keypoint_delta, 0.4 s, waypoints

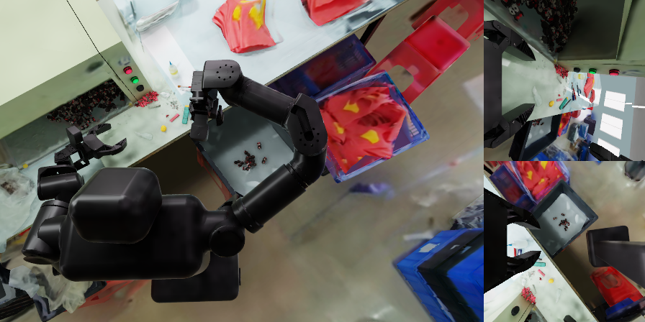R -112 939 373, 0 100 0, -100 0 10, 54. L -476 1070 382, 62 43 66, 76 -12 -64, 94. Camera 1117, 0 97 24, 100 0 0

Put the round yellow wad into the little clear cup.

R500500500504500500496500500 L631498535501527450536503486
